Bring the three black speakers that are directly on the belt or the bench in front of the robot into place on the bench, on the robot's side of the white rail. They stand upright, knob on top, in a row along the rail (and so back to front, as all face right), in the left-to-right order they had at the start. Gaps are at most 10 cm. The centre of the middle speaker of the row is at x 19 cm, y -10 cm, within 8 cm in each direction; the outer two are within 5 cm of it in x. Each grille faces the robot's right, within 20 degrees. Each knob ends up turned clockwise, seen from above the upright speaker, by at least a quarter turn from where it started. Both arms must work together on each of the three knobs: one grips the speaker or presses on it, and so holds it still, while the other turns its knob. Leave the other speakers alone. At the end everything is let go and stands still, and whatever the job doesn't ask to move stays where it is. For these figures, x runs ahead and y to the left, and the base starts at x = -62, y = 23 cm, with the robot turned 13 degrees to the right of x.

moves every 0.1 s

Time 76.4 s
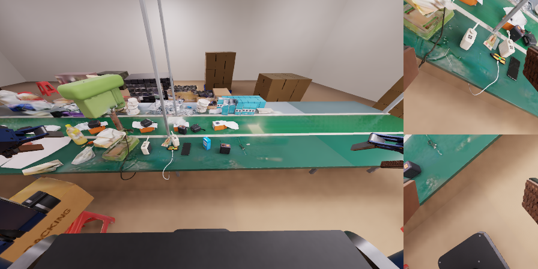C538 R630572314502582557579534449075 L369571329498562579585459534076 E500537

L500499501 B500500499
L502494503502500500500
L504490505503501500500
L507485508504502500500
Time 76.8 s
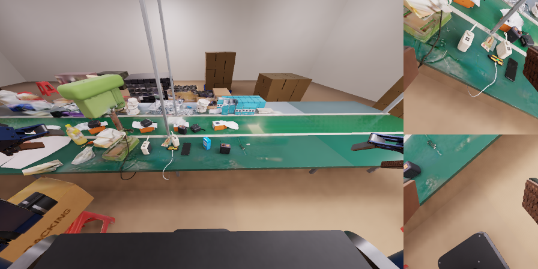C538 R630572314502582557579534449075 L370570329499560580585459532076 E500537

L511482509505503500500
L516480510506504500500
L522477510506505499500
L528477510505506498500
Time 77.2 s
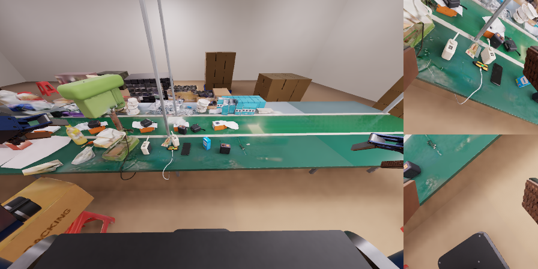C538 R630572314502582557579534449075 L379560334506553585587455522076 E500537

L536477509505508497500
L545478506504510495500
L554480503502512493500
L561483499499513490500
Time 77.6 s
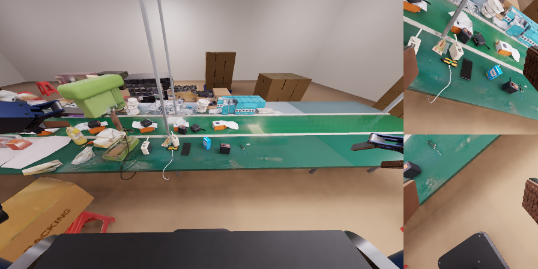C538 R630572314502582557579534449075 L400551337524547585584446506076 E500537

L567487493496514487500
L572490487494515485500
L575492482490515483500
L577493476485514480500
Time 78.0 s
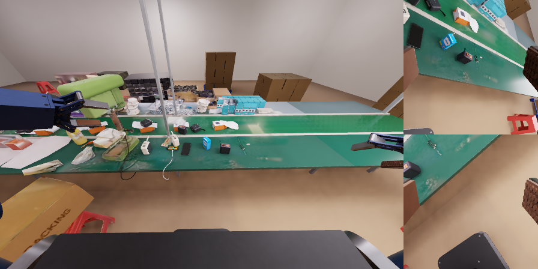C538 R630572314502582557579534449075 L432546331553546571567426497076 E500537

L576492471481513478500
L573490468477512476500
L569487469472510474500
L564484472468507474500
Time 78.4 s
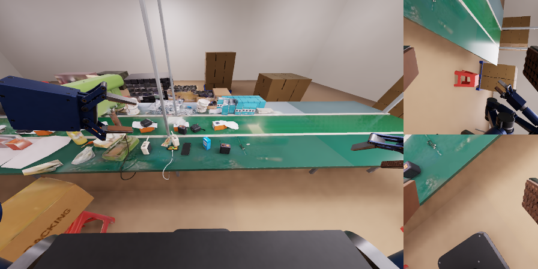C538 R630572314502582557579534449075 L463541318580540544535408520076 E500537

L557481478465504474500
L551478487462501474500
L544479498460498474500
L537482510458496476500
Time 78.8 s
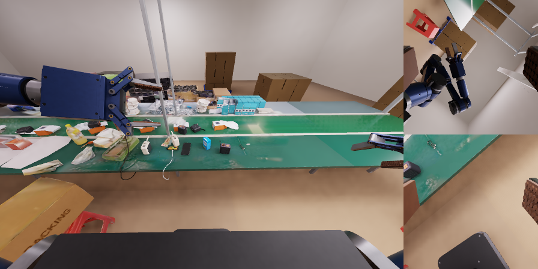C538 R630572314502582557579534449075 L484531315594523527498427569076 E500537

L530488523456493477500
L525496534456490479500
L519508541455488481500
L514519547456487483500
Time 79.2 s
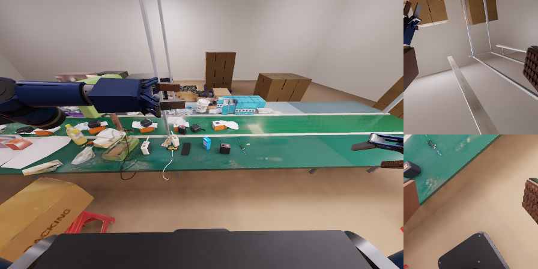C538 R630572314502582557579534449075 L493530330594510532469489594076 E500537

L509531549458485486500
L504543548459484488500
L500551544461484490500
L497558539464483492500
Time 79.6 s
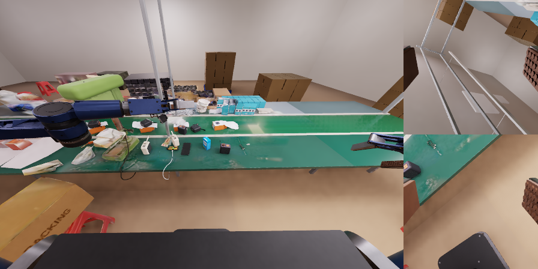C538 R630572314502582557579534449075 L494545348588515545453544577076 E500537

L494561533467483494500
L493562524470485496500
L492560517473486497500
L491555511477488498500
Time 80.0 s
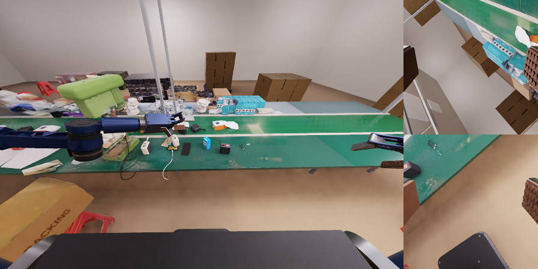C538 R630572314502582557579534449075 L490574360576533555444576532076 E500537

L491547507482490500500
L492538504486491500500
L495527501490494500500
L497515500494497500500
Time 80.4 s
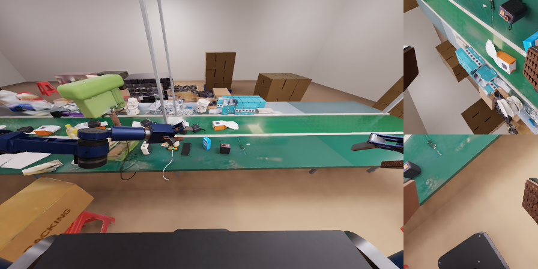C538 R630572314502582557579534449075 L487588361571544556442581511076 E500537

L498504501
L499500502
L500499502
L500499502
L499499502
L500499501
B504498500
B509496499
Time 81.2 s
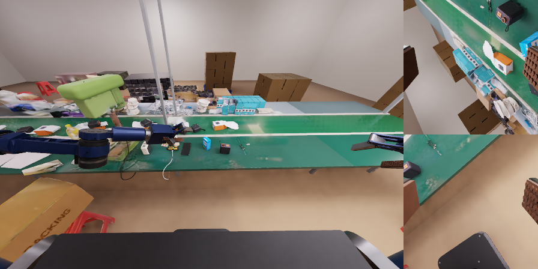C538 R630572314502582557579534449075 L486589361570544556442581509076 E500537

B513494499
B517492500
B518491500
B518491499
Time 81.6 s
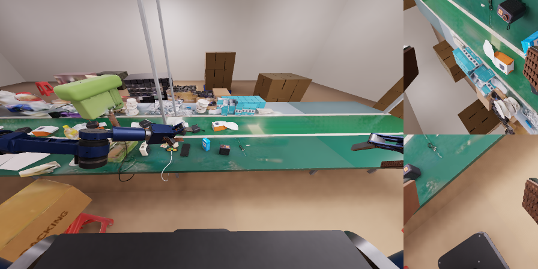C537 R627570314503582557579534448075 L484587362571544555442581510076 E500537

B518491499
B518491500
B518491500
B518491499
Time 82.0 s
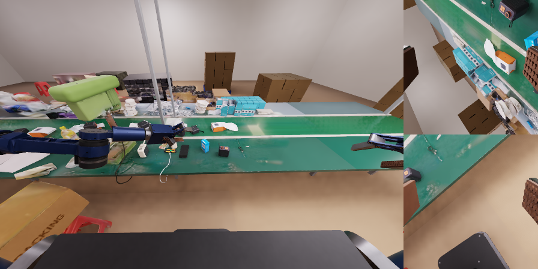C539 R626568313503582557578534448075 L483585362571544555442581510076 E500537

B517491499
B517491500
B517491499
B518491499
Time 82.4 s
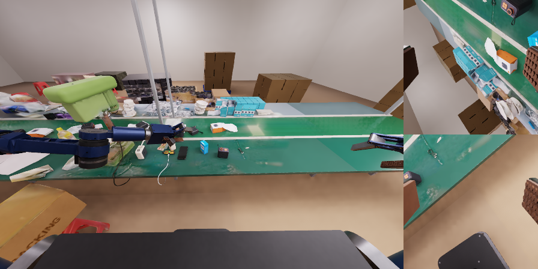C537 R627567312503582557579534448075 L484585361571544555442581510076 E500537

B518491499
B518491499
B518491500
B518491500
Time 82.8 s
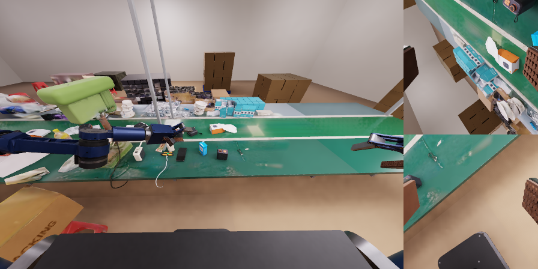C538 R627573314503582557578534447075 L484590364571544554442581510076 E500537

B518491500
B518491500
B518491499
B518491499
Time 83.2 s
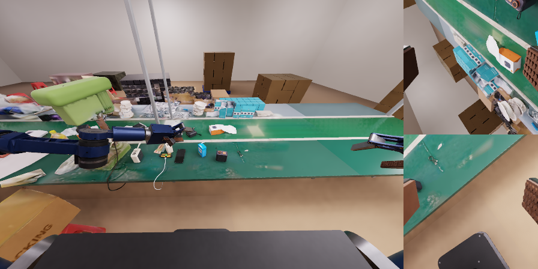C538 R622571313502582557579534449075 L478588360570544556442581509076 E500537

B517491499
B517491500
B517491500
B518492499
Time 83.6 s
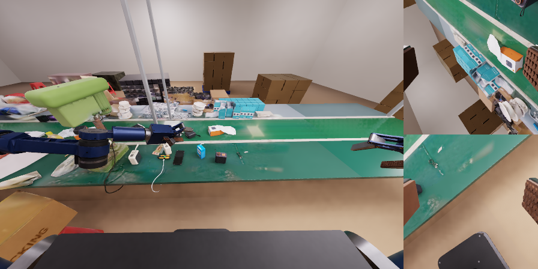C538 R624570313502582557579534449075 L481587361570544555442581509076 E500537

B518492499
B518491499
B518491500
B518491500
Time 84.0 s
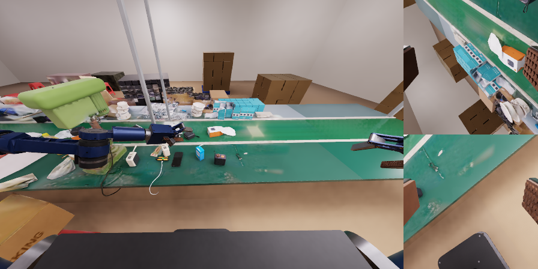C539 R624569312503582557579534448075 L481586361571544555442581510076 E500537

B518491500
B518491499
B518491499
B518491500
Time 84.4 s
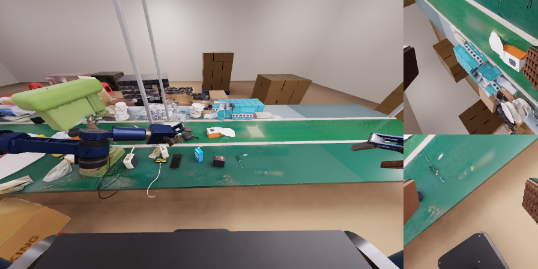C538 R628567310503582557578534448075 L485584359571544555442581510076 E500537

B518491499
B517491499
B517491500
B517491500
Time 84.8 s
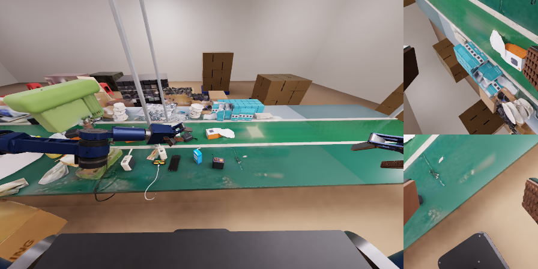C538 R624570311503582557578534448075 L481587361571544555442581510076 E500537

B518491499
B518491499
B518491499
B518491500
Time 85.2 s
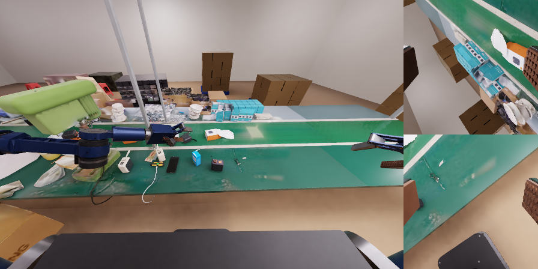C538 R628569312503582557579534448075 L484586361571544555442581510076 E500537

B518491500
B518491500
B518491499
B518492499
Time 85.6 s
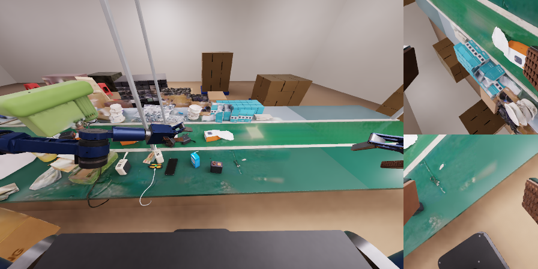C538 R628570311503582557578534448075 L484587361571544555442581510076 E500537

B518492500
B517492500
B517491499
B517491499
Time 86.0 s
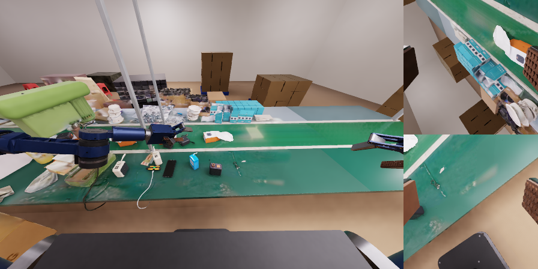C539 R626571310503582557578534448075 L483588360571544555442581510076 E500537

B518491500
B518491499
B518491499
B518491500
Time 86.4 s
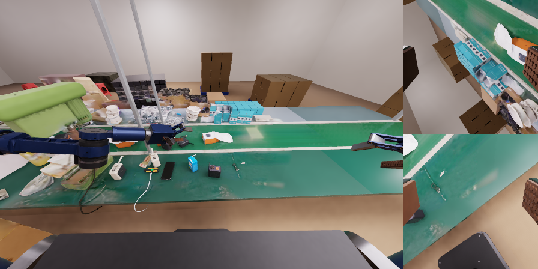C539 R628568306504582557578534447075 L485585357572544554442581511076 E500537

B518491500
B518491499
B518491499
B518491499
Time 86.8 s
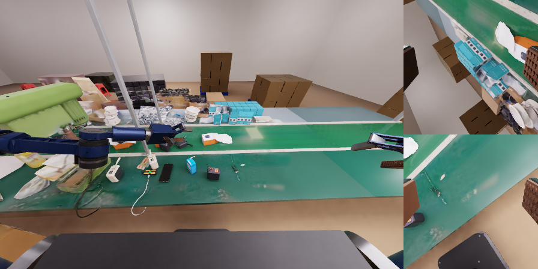C538 R630571312502582557579534449075 L486588359570544556442581509076 E500537

B518491500
B518491500
B518491500
B517491499
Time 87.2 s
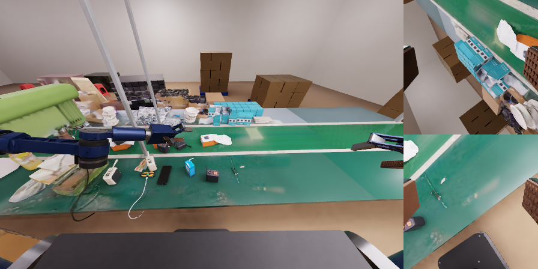C538 R627570309503582557578534447075 L484587360571544554442581510076 E500537

B517491499
B517491499
B518491499
B518491500
